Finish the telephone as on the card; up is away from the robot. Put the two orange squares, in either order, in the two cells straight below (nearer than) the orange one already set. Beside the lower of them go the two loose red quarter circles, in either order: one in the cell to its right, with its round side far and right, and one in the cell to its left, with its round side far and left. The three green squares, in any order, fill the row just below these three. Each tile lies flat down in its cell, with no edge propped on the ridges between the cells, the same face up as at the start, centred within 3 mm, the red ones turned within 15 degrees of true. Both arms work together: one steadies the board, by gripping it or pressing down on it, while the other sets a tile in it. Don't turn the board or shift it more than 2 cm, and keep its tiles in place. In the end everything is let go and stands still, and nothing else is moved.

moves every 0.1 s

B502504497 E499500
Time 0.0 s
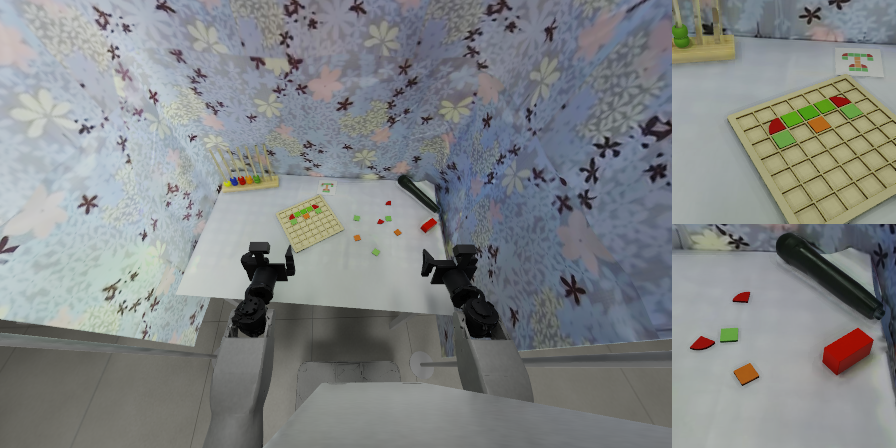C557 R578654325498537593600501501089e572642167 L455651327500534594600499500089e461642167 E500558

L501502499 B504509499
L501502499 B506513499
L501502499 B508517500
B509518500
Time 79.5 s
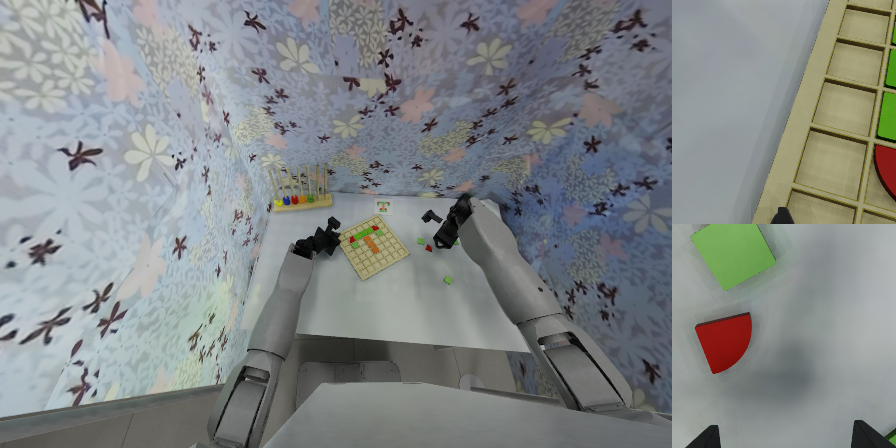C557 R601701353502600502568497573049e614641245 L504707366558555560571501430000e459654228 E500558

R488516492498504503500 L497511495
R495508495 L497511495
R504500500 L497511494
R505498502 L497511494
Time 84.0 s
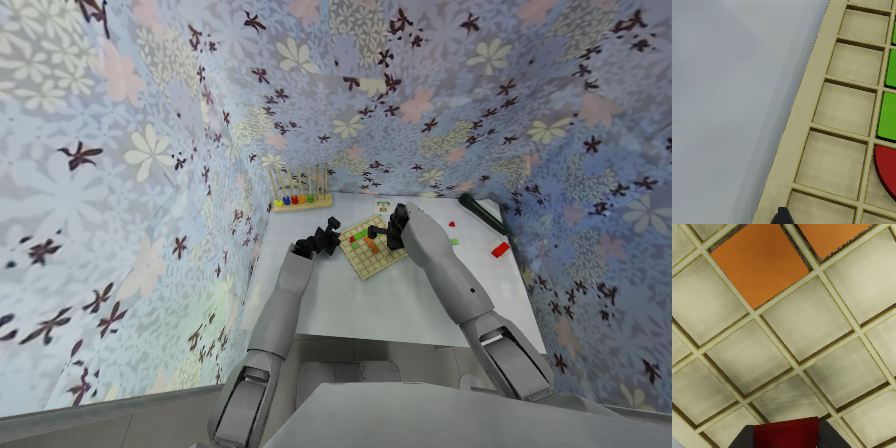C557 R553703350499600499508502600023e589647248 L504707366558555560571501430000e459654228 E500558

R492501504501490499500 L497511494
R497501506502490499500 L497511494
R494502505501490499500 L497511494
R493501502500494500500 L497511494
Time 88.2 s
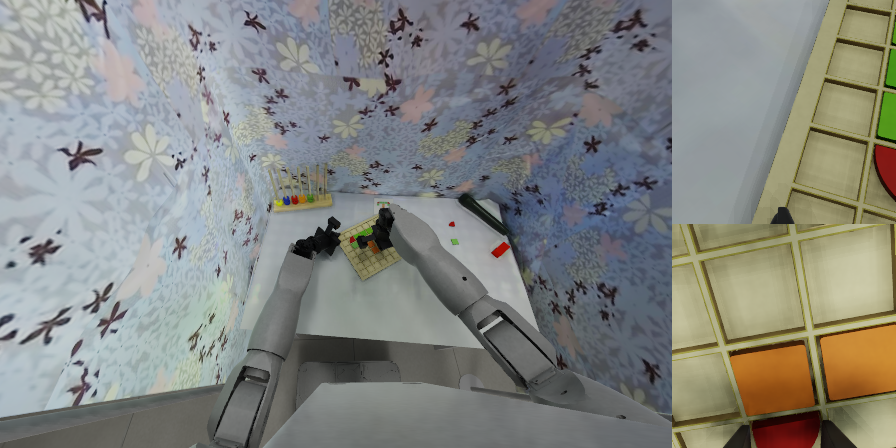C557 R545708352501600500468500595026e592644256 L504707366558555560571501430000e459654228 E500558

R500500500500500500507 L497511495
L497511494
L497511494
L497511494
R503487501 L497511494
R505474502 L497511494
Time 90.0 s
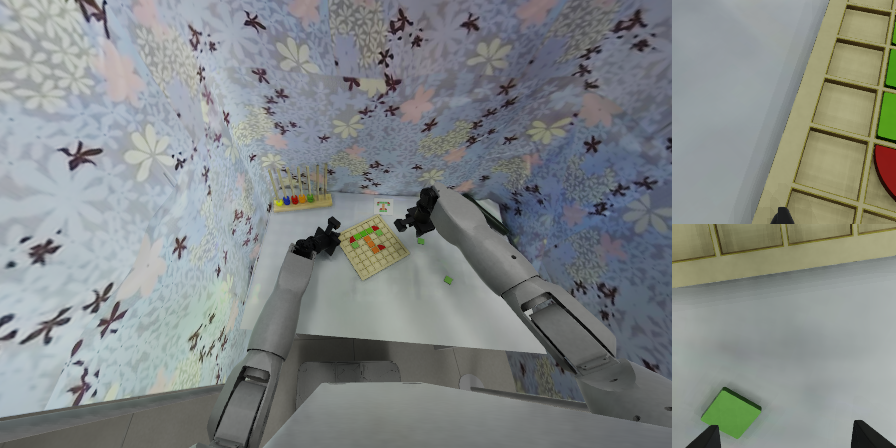C557 R580697365501600500464501593049e613632263 L504707366558555560571501430000e459654228 E500558

R537499513500500500500 L497511495
R537499513 L497511495
R536498513 L497511494
R538497514501500500500e514486509 L497511494
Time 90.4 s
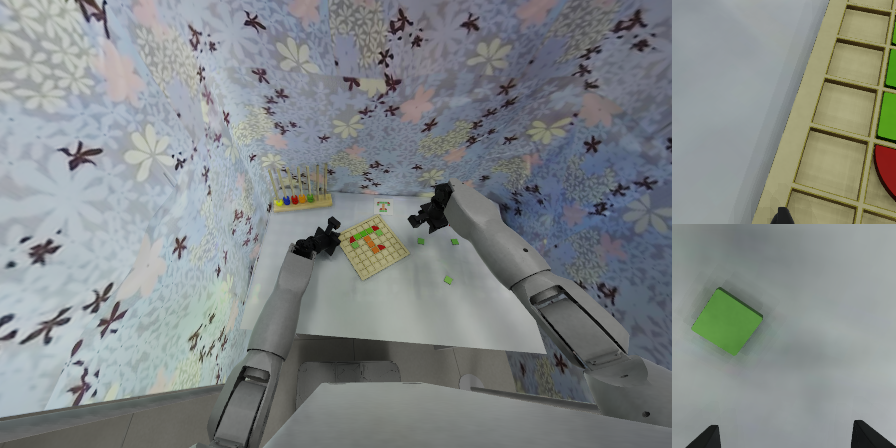C557 R592697370500600499463500593049e616629265 L504707366558555560571501430000e459654228 E500558

R539497514e513485510 L497511494
R540497514500500499500 L497511494
R539497514 L497511494
R538497514500500500500 L497511494
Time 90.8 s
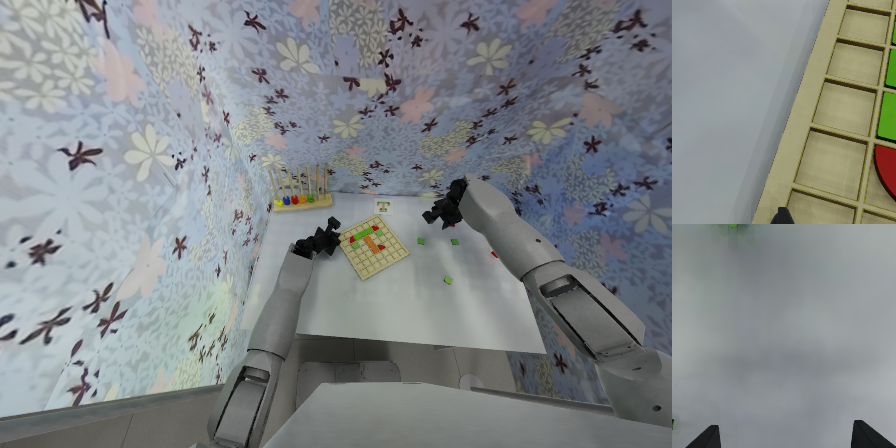C557 R606698374501600499461501592049e619625269 L504707366558555560571501430000e459654228 E500558

R535497514 L497511494
R537498514501500500500 L497511494
R534499513 L497511494
R530500510 L497511494
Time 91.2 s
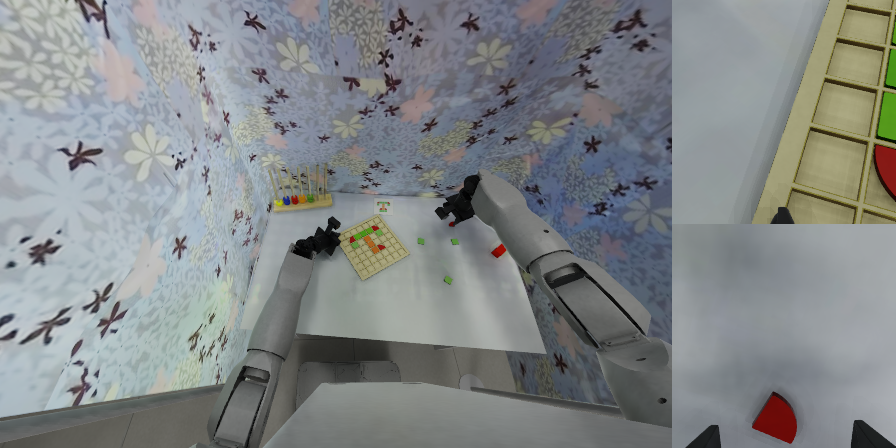C557 R618698379500600500461500592049e620621273 L504707366558555560571501430000e459654228 E500558

R521499507500500500500 L497511494
R514503506 L497511494
R511507505 L497511495
R510508504500500499500 L497511494
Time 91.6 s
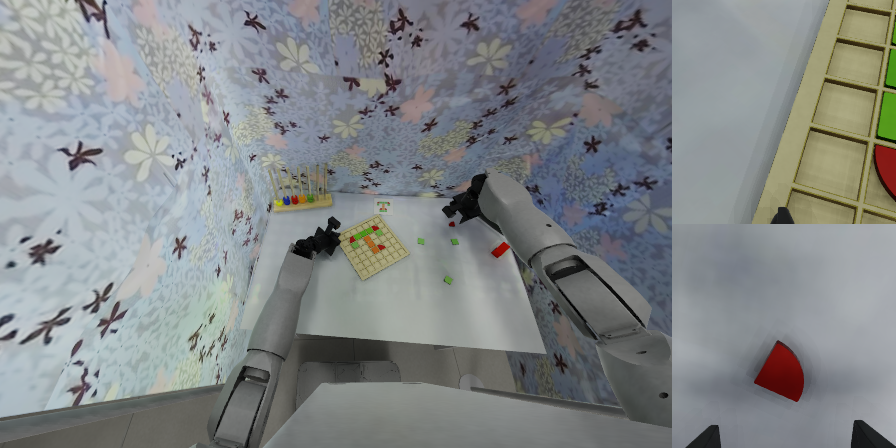C557 R625699381500600500461500592049e619619276 L504707366558555560571501430000e459654228 E500558

R506507503 L497511494
R504505503 L497511494
R502505503 L497511494
R501506502 L497511495
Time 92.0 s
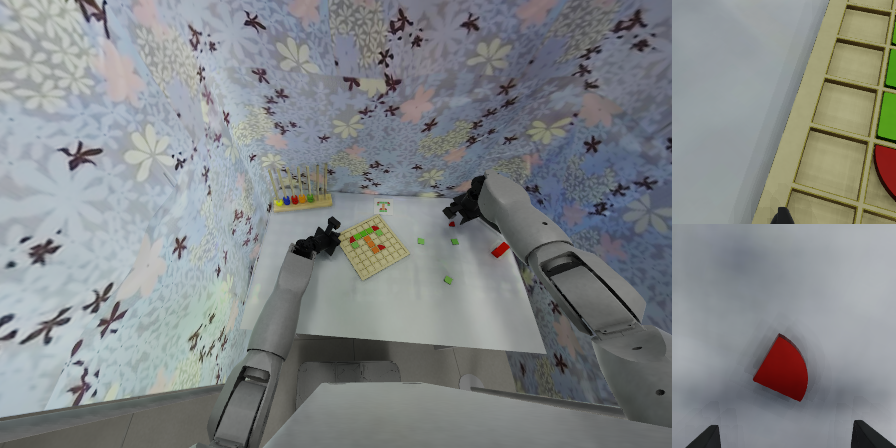C557 R627702382501600500460500592049e618618278 L504707366558555560571501430000e459654228 E500558

R500507501 L497511494
R499507500 L497511494
R499503500 L497511494
L497511494
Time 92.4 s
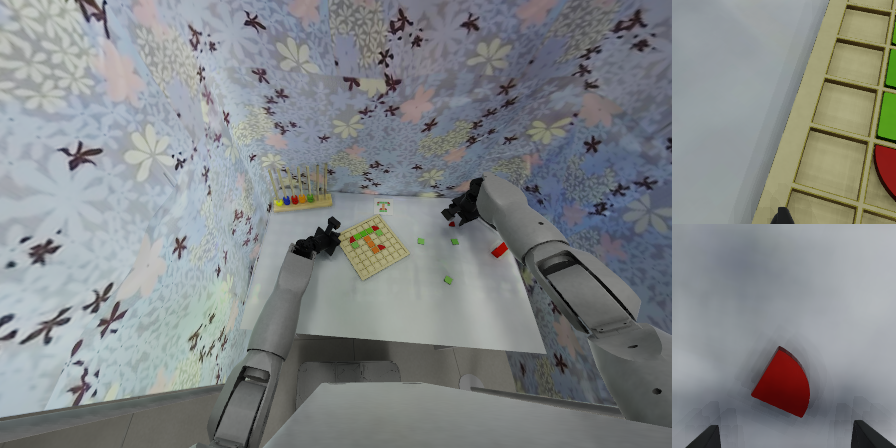C557 R626704382501600500460501592049e616618278 L504707366558555560571501430000e459654228 E500558

L497511495
L497511494
L497511494
L497511495
L497511494
L497511494
L497511494
L497511494
L497511494
L497511495
L497511494
R498507499500503500500 L497511494
R495514497500506500500 L497511494
R494516496500504500500 L497511494
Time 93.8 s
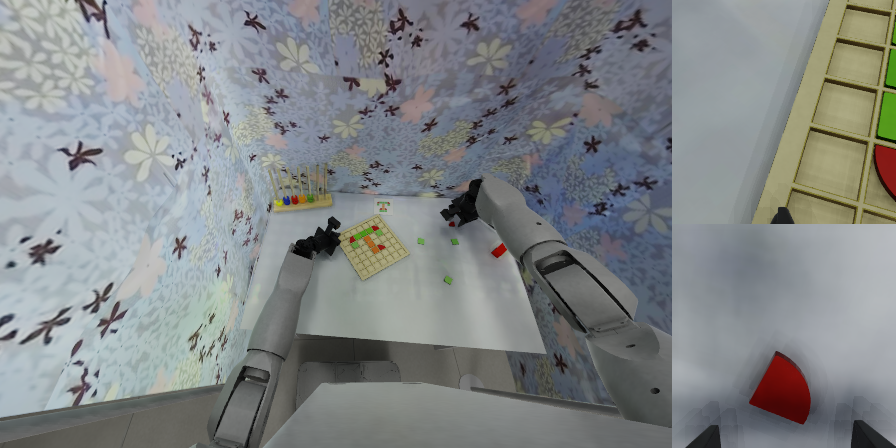C557 R626706382501600500464500593049e615619279 L504707366558555560571501430000e459654228 E500558

R494513498 L497511495
R498510498 L497511495
R501508498 L497511494
R500505499 L497511494
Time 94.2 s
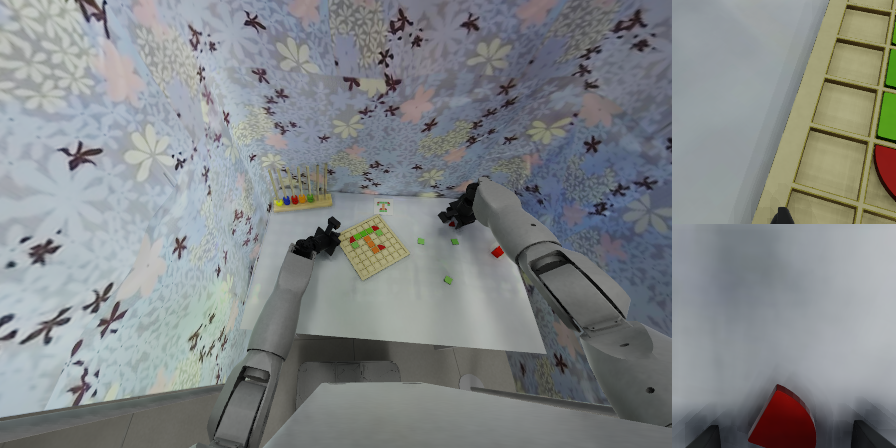C557 R626710381501600500465500594049e614619279 L504707366558555560571501430000e459654228 E500558

R498503499 L497511495
R498503499500500500467 L497511495
R498503500500500501467 L497511494
R498502500500500501481 L497511494
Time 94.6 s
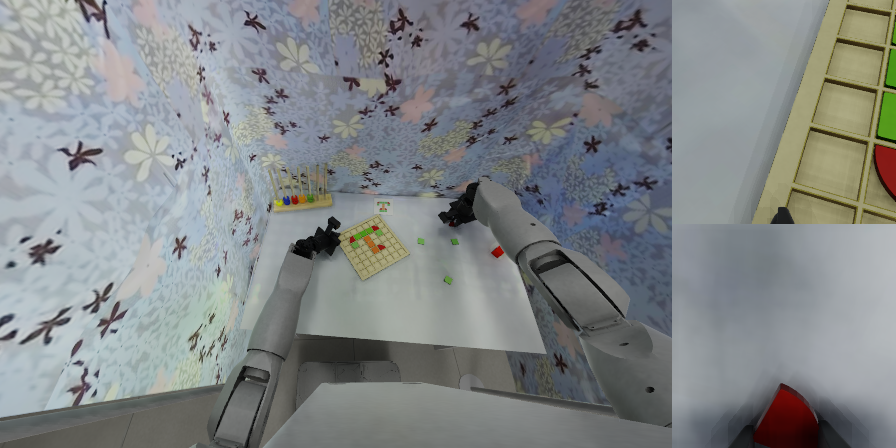C557 R626710381501600500465501594023e613619280 L504707366558555560571501430000e459654228 E500558

R497502501500500501494 L497511494
R498502500500500500494 L497511494
R498502500500500500494 L497511495
R496489499500500500504 L497511494
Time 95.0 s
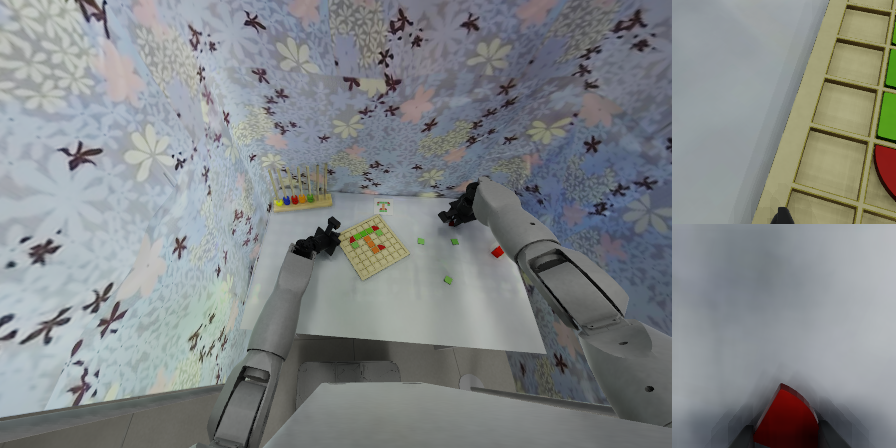C557 R625709382501600500465500594023e614619279 L504707366558555560571501430000e459654228 E500558

R494476499 L497511494
R484476493500498500500 L497511495
R480483488500497500500 L497511494
R477491483499496499500 L497511494
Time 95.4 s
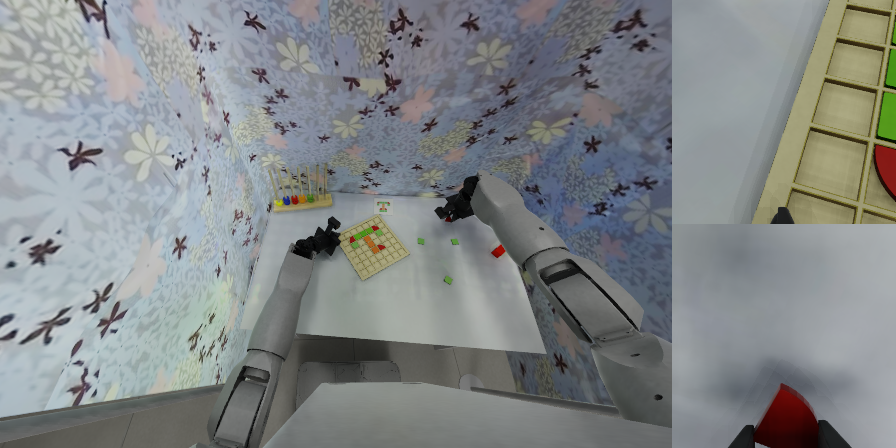C557 R617700380500600501462499592023e618621274 L504707366558555560571501430000e459654228 E500558

R472499481499495499500 L497511495
R469502482499494500500 L497510495
R467502482499494500500 L497511494
R469502483499494499500 L497511494
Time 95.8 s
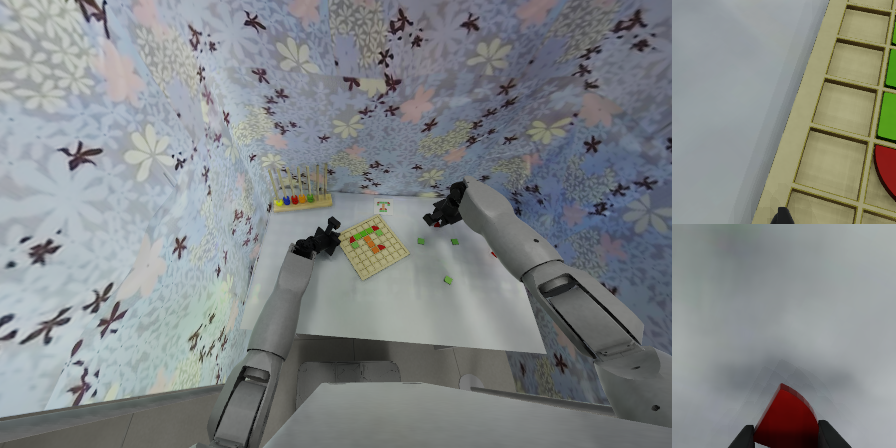C557 R603700374500600501455499589023e619625268 L504707366558555560571501430000e459654228 E500558

R468501483499494499500 L497511494
R468501483499494499500 L497511494
R468501484500494500500 L497511494
R466501484499493500500 L497511495
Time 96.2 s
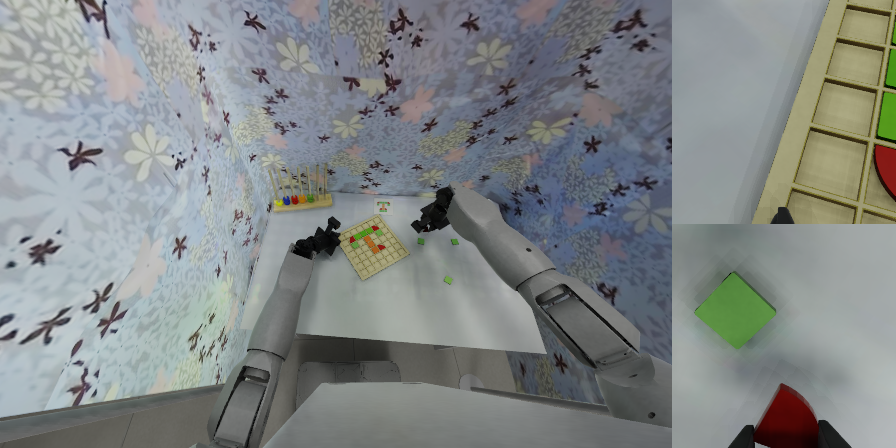C557 R591700368500600501447499585023e618628264 L504707366558555560571501430000e459654228 E500558

R466502483499493499500 L497511494
R466501484499494499500 L497511494
R465500484500494500500 L497511495
R466500484500494500500 L497511495
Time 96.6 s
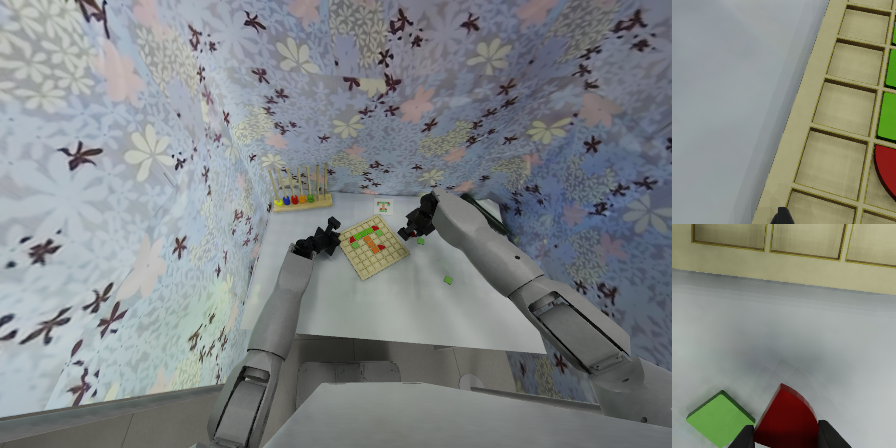C557 R576700363500600501439499580023e616631262 L504707366558555560571501430000e459654228 E500558

R466501484499494500500 L497511494
R467501484499494499500 L497511495
R465500485499494499500 L497510495
R465500485499493500500 L497510495
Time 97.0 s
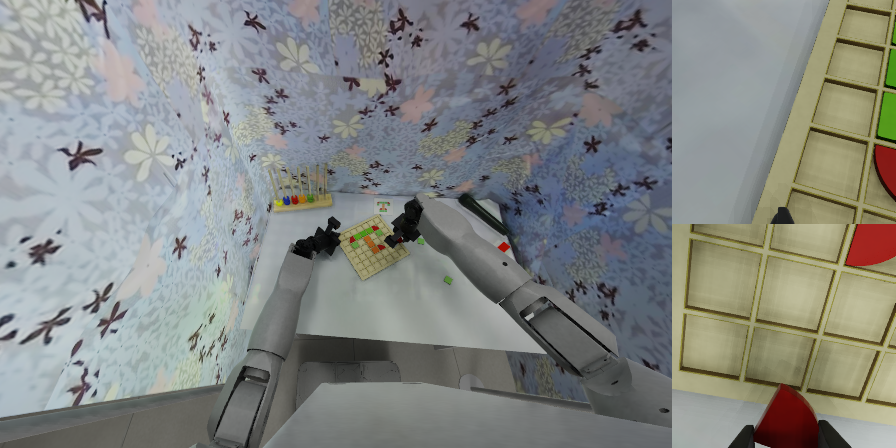C557 R563701357500600500433500574023e613634261 L504707366558555560571501430000e459654228 E500558

R465500485500493500500e495502502 L497511494
R466500485500494499500e495501502 L497511494
R468501486500494499500 L497511494
R472501490500494500500 L497511495
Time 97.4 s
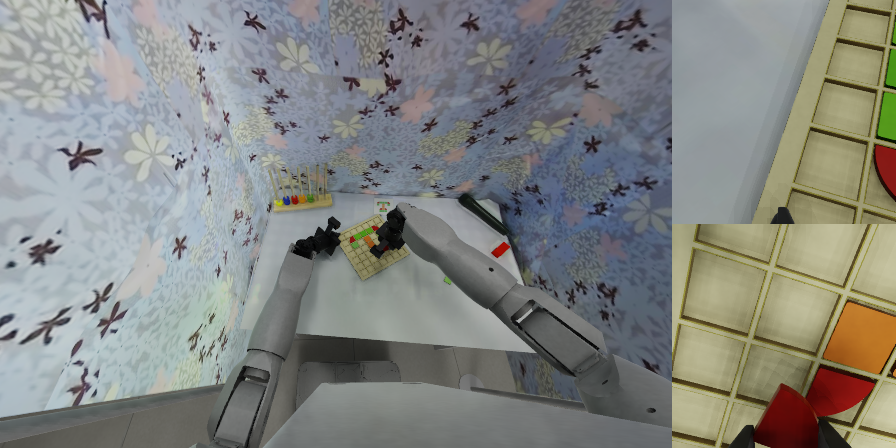C557 R549703350500600500426500567023e610635261 L504707366558555560571501430000e459654228 E500558

R476501492500495500500 L497511494
R485501494500496499500 L497511494
R489503495500496499500 L497511495
R491504496500496499500e500497505 L497511494
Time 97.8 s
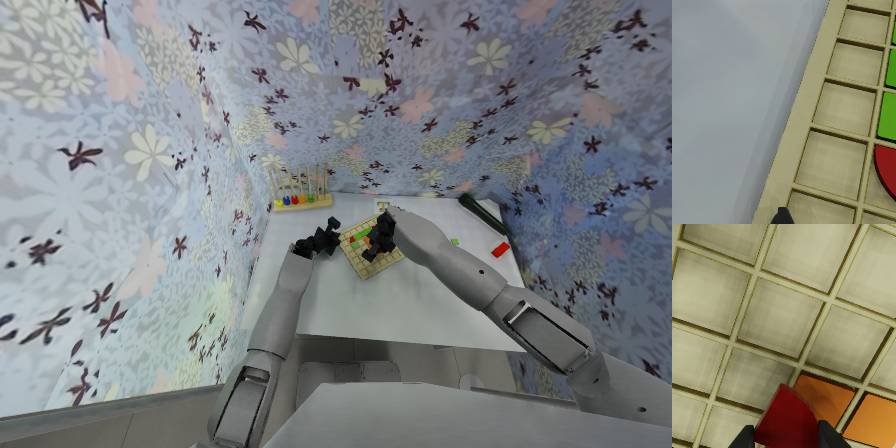C557 R542704347500600500422500563023e607636261 L504707366558555560571501430000e459654228 E500558

R492505496499496499500e501496506 L497511494
R494502499500497500500 L497511494
R498501501500498500500 L497511495
R499500501 L497511494
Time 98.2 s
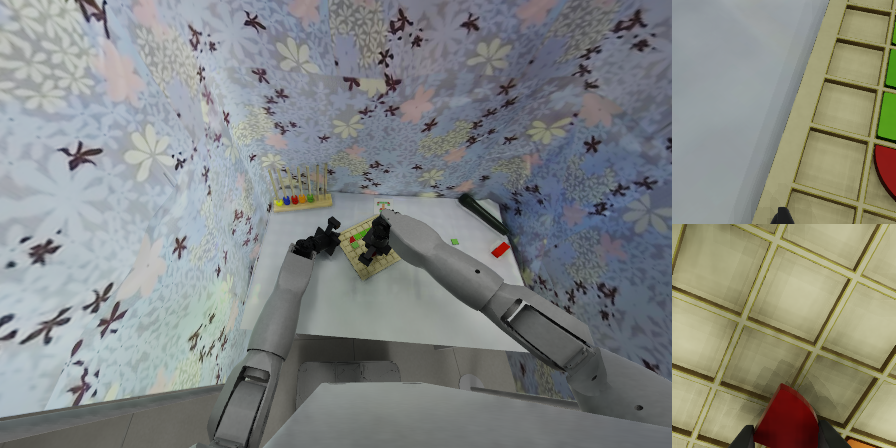C557 R538705345500600500420500559023e607636262 L504707366558555560571501430000e459654228 E500558

R499501500500498499500 L497511494
R497502499 L497511494
R495503498500497499500 L497511494
R496503498 L497511494
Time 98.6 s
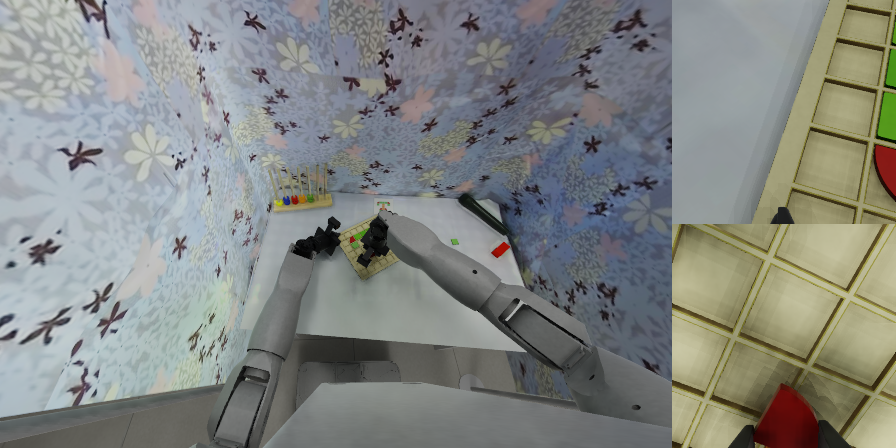C557 R536706345500600500418500557023e606636263 L504707366558555560571501430000e459654228 E500558

R499502500 L497511494
R502500501e503496504 L497511494
R504500502e504496504 L497511494
R504499502 L497511495
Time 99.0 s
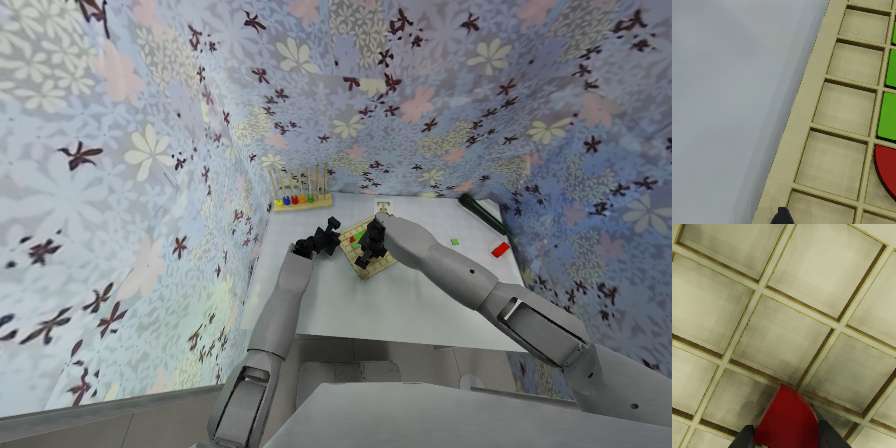C557 R535707344500600500417500556023e605635263 L504707366558555560571501430000e459654228 E500558

R506498503 L497511494
R504499501 L497511494
R502500500 L497511494
L497511494
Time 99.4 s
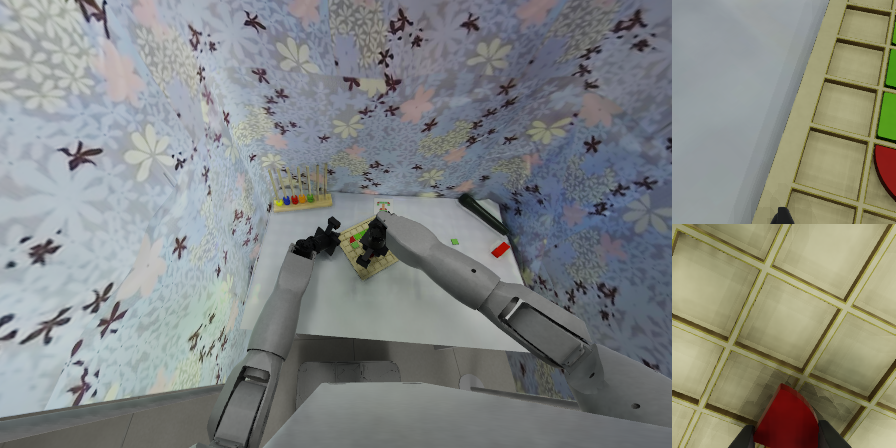C557 R536706345500600500417500556023e606635264 L504707366558555560571501430000e459654228 E500558

L497511495
L497511495
L497511494
L497511494
L497511494
R498502501e498500501 L497511495
R494504504e494500504 L497511495
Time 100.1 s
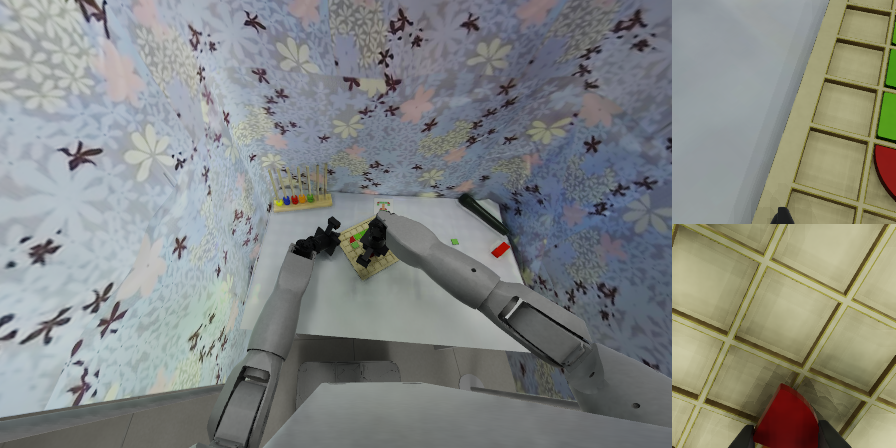C557 R537707345501600500417501556023e606635264 L504707366558555560571501430000e459654228 E500558

R492504504e492501504 L497511494
R492501503e493501503 L497511494
R493500501 L497511494
R496500500 L497511495
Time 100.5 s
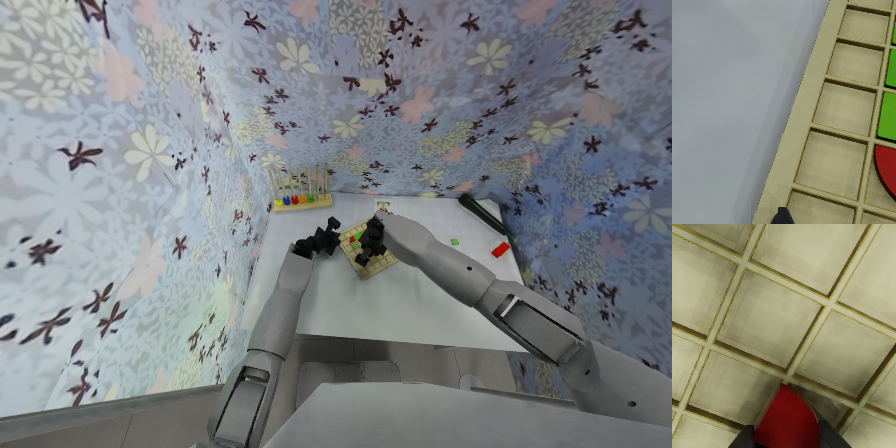C557 R535707346501600499418501557023e604635265 L504707366558555560571501430000e459654228 E500558

R498500500 L497511494
R498500500 L497511494
R498500500 L497511495
R498500500 L497511494
L497511494
L497511495
L497511495
